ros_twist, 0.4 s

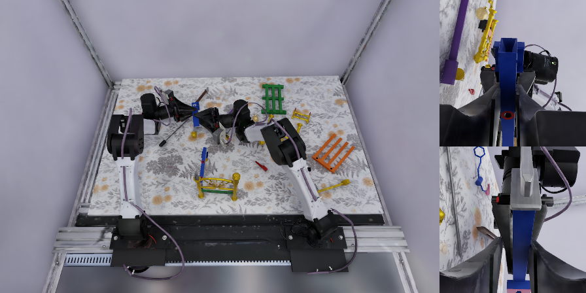R 460 121 95, -14 99 1, 18 1 98, 24. L 507 137 91, 37 -92 -7, 19 0 98, 13. Camera -180 10 949, 51 2 -86, 0 -100 -2

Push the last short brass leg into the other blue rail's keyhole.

right_twist: {linear: {x: 0.047, y: -0.067, z: -0.026}, angular: {x: -0.20, y: 0.78, z: -0.36}}
right_gripper: {position: 0.024}
left_twist: {linear: {x: -0.003, y: -0.008, z: -0.001}, angular: {x: 0.00, y: 0.00, z: 0.00}}
left_gripper: {position: 0.000}
